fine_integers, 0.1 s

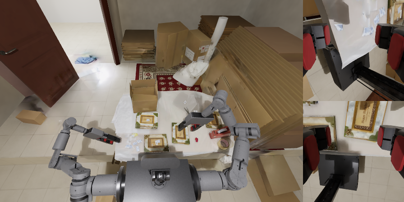R 416 -297 259, 13 16 -98, 2 -99 -15, 106. L 398 374 57, -5 -70 -71, -20 -69 69, 106. Camera -81 49 1256, 64 -4 -77, -4 -100 2
41564,-29707,25856,-29783,-126,-2034,10600,39758,37366,5733,23526,-2591,410,10594

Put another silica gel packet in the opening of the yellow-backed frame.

41379,-29554,25636,-29818,-219,-1909,10590,40487,38165,5404,23511,-882,100,10600
